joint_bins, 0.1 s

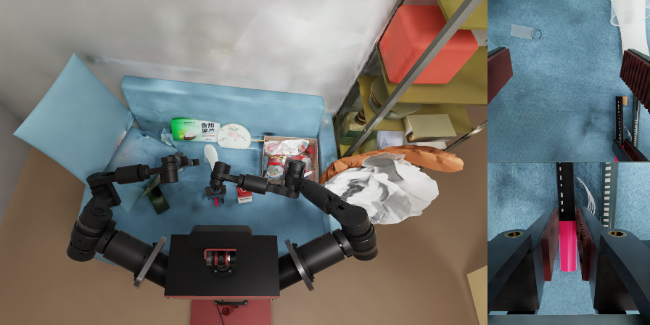R joints -30 103 37 -55 35 79 68, 356 86 29, 18 8 -98, 16 -99 -5, 14. L joints 42 67 -41 -107 -34 97 -93, 481 230 166, 39 -3 -92, 17 -98 10, 84. Camera -178 -43 1491, 46 -1 -89, 0 -100 2

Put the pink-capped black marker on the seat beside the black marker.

128 128 128 128 127 128 128 0 128 128 128 128 128 128 128 254
